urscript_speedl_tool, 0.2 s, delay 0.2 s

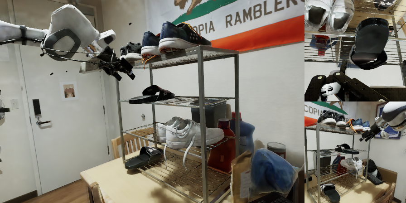R -110 -18 772, 49 68 54, -74 1 67, 88. Camera 524, -1 12 99, 100 7 0

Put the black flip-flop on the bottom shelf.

speedl(in_tool([0.012, 0.024, 0.023, -0.02, 0.09, -0.03]), a=5)
rq_move(0)
